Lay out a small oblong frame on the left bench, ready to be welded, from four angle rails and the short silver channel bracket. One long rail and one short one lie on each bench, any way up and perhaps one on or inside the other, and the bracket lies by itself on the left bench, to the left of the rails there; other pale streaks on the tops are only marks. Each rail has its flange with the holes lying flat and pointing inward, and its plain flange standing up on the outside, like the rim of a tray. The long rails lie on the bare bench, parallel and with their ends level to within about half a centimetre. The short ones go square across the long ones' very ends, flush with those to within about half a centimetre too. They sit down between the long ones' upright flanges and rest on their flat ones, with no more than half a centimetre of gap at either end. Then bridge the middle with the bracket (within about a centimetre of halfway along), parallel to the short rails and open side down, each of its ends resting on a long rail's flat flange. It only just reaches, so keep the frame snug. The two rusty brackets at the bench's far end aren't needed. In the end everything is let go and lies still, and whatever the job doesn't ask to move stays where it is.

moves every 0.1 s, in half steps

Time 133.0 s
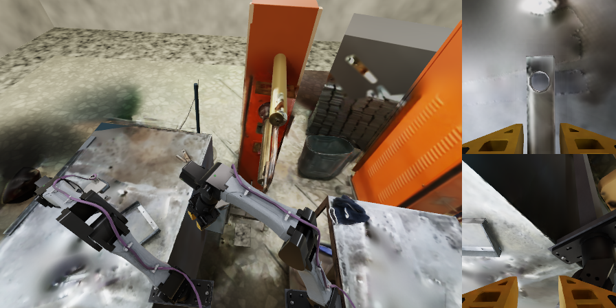C549 R471667317467594487564512424023 L367697347508593537588511453018

L593436459490532505490
L593432461492534507490
L591432461492532507490
L593432457492532507490
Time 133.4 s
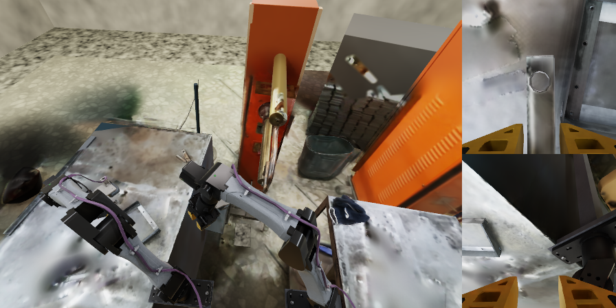C549 R471667317467594487564512424023 L378693342512595530580508441018

L591436457490532507490
L591442455490532505490
L572450467494524504490
L564456469496520502490
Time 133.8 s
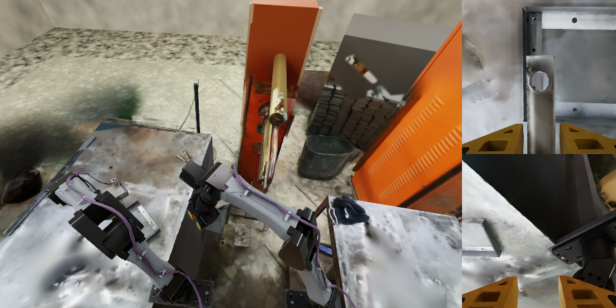C549 R471667317467594487564512424023 L388688337514596523572506431018

L558460470496518502490
L558460472496518502490
L556458474496516502490
L551458478498514502490
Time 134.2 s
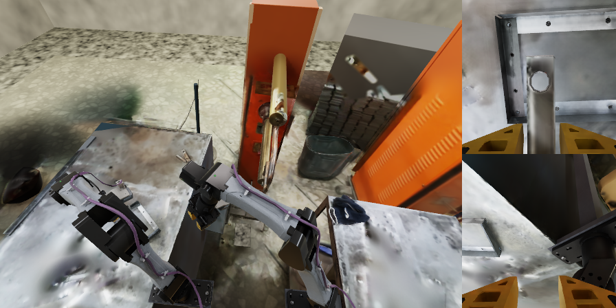C549 R471667317467594487564512424023 L392687334514597519567505426018

L547462478498512502490
L545464479500510502490
L545466479500510502490
L545464479500510502490
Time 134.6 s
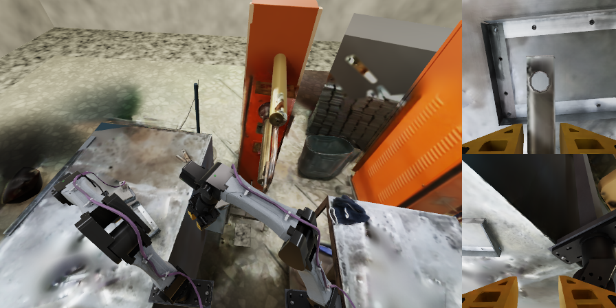C549 R471667317467594487564512424023 L395686333515597517564504423018

L541464481500510502490
L535466483500508500490
L531470486
L529470486
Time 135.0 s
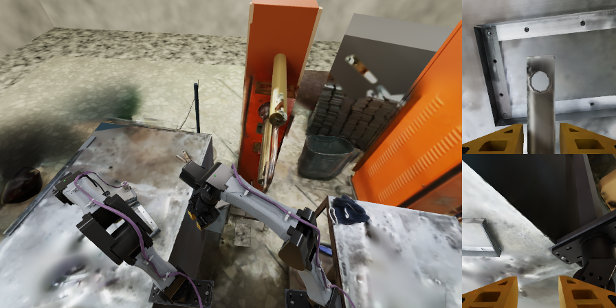C549 R471667317467594487564512424023 L397685332515598516563503422018

L527470488
L527470490
L525474490
L518482493
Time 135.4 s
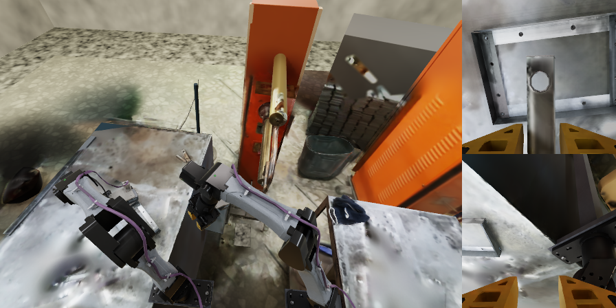C549 R471667317467594487564512424023 L399682331514598516561504421018

L510492497
hold
hold
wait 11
L502520504506496496490
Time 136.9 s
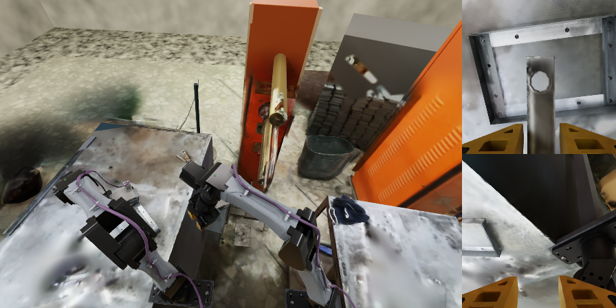C549 R471667317467594487564512424023 L400682330515598516561504421018

L506538504509494491490
L509562507517488485490
L503570512525484484490
L495570516527482486490
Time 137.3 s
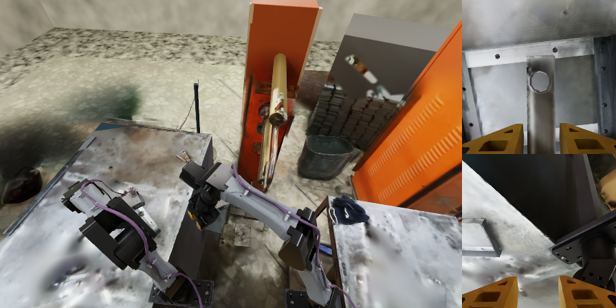C549 R471667317467594487564512424023 L406691330525595521563500423018

L487564519527482488490
L482542521522486494490
L480540522518488497490
L479536518514488501490
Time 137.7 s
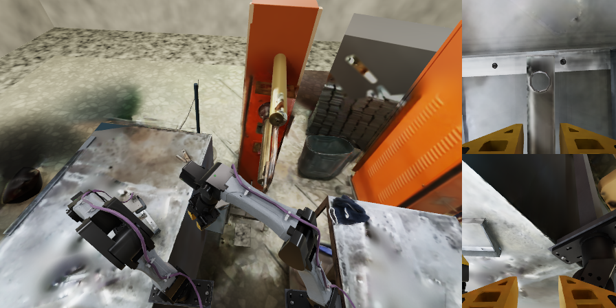C549 R471667317467594487564512424023 L406699331528591530567504425018

L481536511512490499490
L481534507508490499490
L479528508506492502490
L480526505504492502490
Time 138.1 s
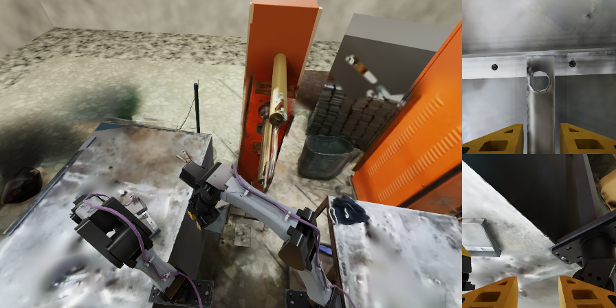C549 R471667317467594487564512424023 L406703332528590533567506426018

L482522503504492500490
L486522501502492498490
L490524499502492498490
L492524497500492498490
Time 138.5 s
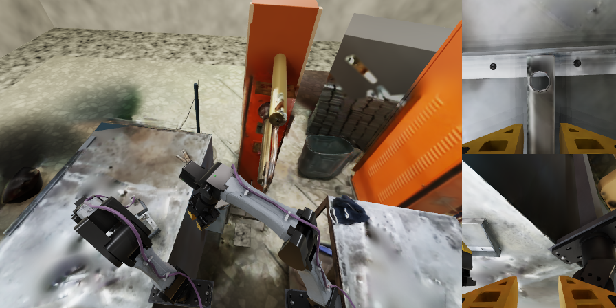C549 R471667317467594487564512424023 L406705332528590533568506427018

L492520497500494498490
L488514499502494498490
L486510501502494498490
L488510501502494498490
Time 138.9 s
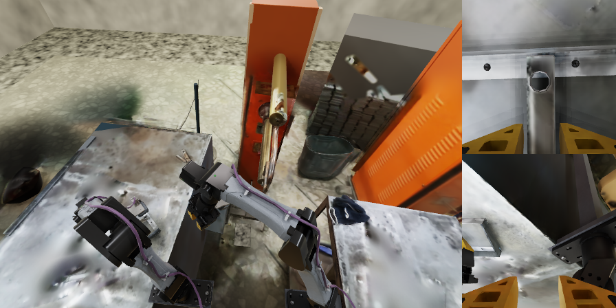C549 R471667317467594487564512424023 L406706332528590533568505427018

L488508499502494500490
L488508499502494500490
L488506499502494500490
L494506500
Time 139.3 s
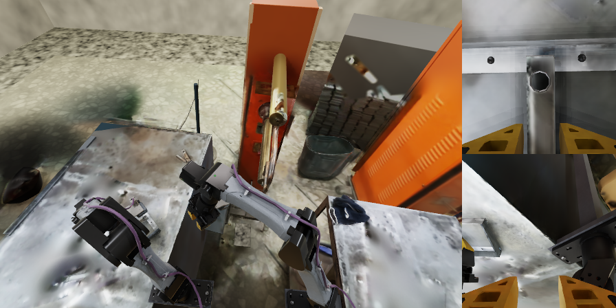C549 R471667317467594487564512424023 L405707332527590534569506428018

hold
hold
hold
hold
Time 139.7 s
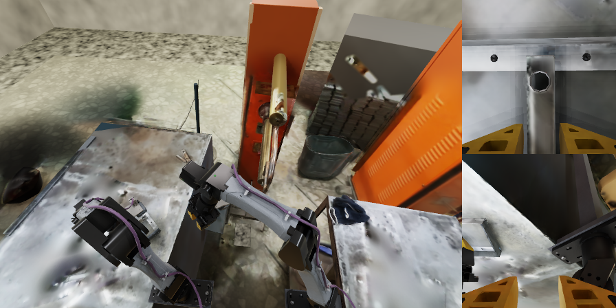C549 R471667317467594487564512424023 L404707332527590535570506429018

hold
L502500498498500500514
L502500498498500500514
L502500498498500500512
hold
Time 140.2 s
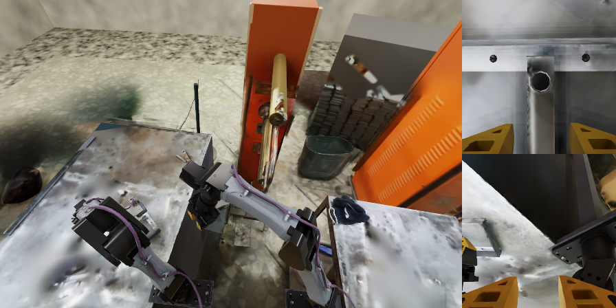C549 R471667317467594487564512424023 L404707332527590535570506429031

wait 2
L500480500
L500462498
L500434496
L498408496498500504500
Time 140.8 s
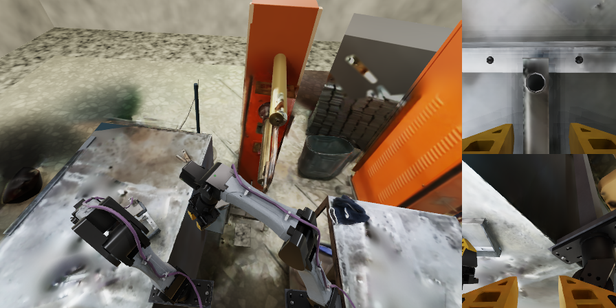C549 R471667317467594487564512424023 L405705332529590534570504429031

L497380488495496516500
L502362476490492525500
L507358461482490527500
L511362457478488530500
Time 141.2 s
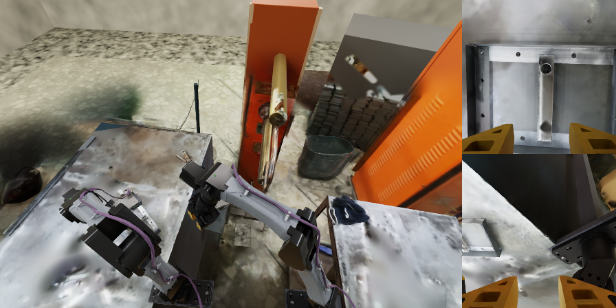C549 R471667317467594487564512424023 L404687330517593533572511432031

L511406463479492520500
L512446469483494511500
L506474477486496505500
L503482484490498505500
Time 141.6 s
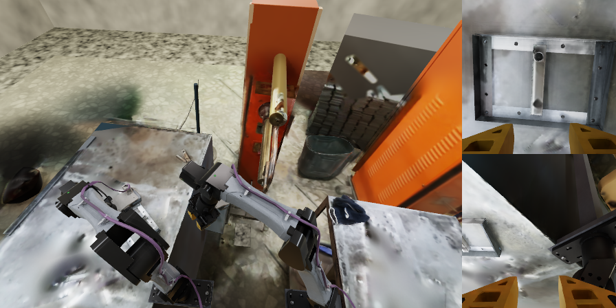C549 R471667317467594487564512424023 L405680327513595528574510434031

L499480490494500506500
L498480494497500508500
L496480496499502508500
L498482498500502506500
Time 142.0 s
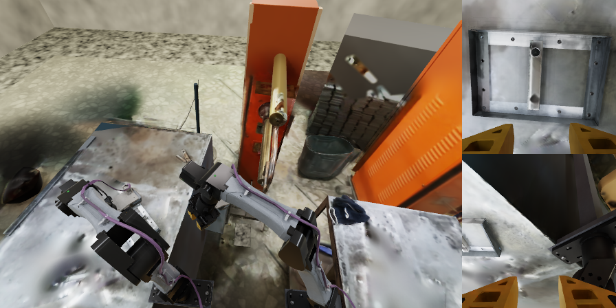C549 R471667317467594487564512424023 L405679326511596526574509434031

L498486500
L500492500
hold
hold
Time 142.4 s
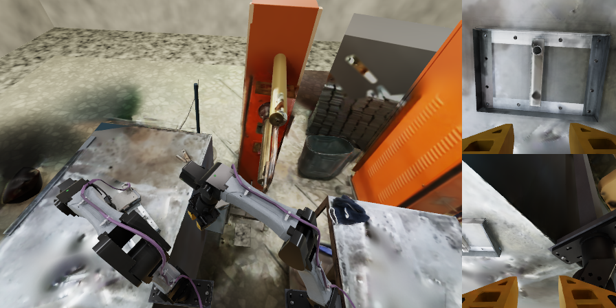C549 R471667317467594487564512424023 L405677326510596526574510434031

hold
hold
hold
hold
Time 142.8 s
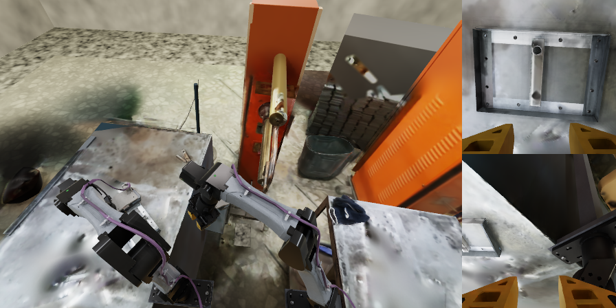C549 R471667317467594487564512424023 L405677326510596526574510434031

hold
hold
hold
hold
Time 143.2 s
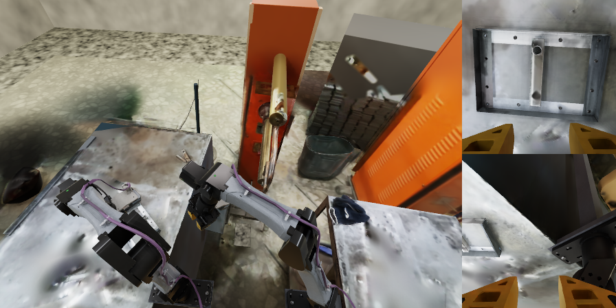C549 R471667317467594487564512424023 L405677326510596526574510434031

hold
hold
hold
hold
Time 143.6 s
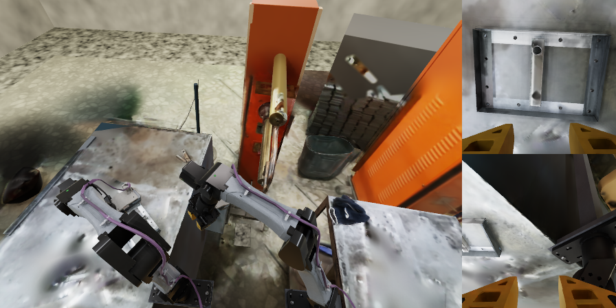C549 R471667317467594487564512424023 L405677326510596526574510433031

done
